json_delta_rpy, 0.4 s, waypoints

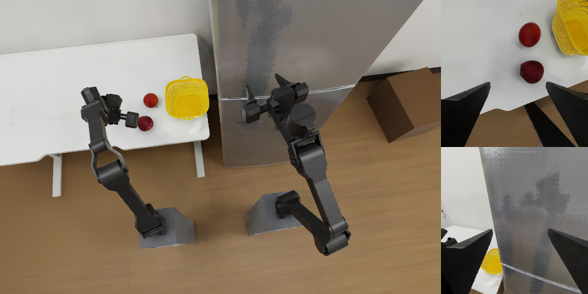R 315 -160 539, 96 28 -8, 28 -96 0, 86. L 459 353 152, 38 -17 -91, -34 -94 3, 86. Camera -85 14 1224, 32 -4 -95, -13 -99 0

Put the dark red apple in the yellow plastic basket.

{"right": {"position": {"x": 0.0, "y": 0.0, "z": 0.1}}, "left": {"position": {"x": -3.0, "y": -46.9, "z": -62.9}, "rotation": {"roll": 0.9, "pitch": 1.7, "yaw": -2.6}}}
